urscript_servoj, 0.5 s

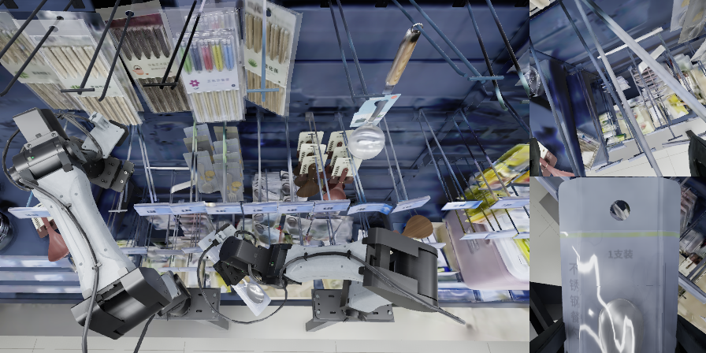R joints 76 84 35 -1 5 30, 105 111 885, 25 60 -76, 72 -64 -27, 62. L joints 35 74 88 -73 16 55, 265 359 1119, 56 6 -83, -32 -91 -28, 93. Camera -102 -6 1707, 49 1 -87, 1 -100 -1
servoj([1.3203, 1.4577, 0.6119, -0.0126, 0.0948, 0.5296]) # right
rq_move(94) # right
servoj([0.6088, 1.2966, 1.5394, -1.2807, 0.2798, 0.9540]) # left
rq_move(13) # left

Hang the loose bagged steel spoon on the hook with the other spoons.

servoj([1.3274, 1.3799, 0.5308, 0.1627, 0.1119, 0.3524]) # right
rq_move(106) # right
servoj([0.7808, 1.4356, 1.6441, -1.1590, 0.3470, 0.9424]) # left
rq_move(12) # left
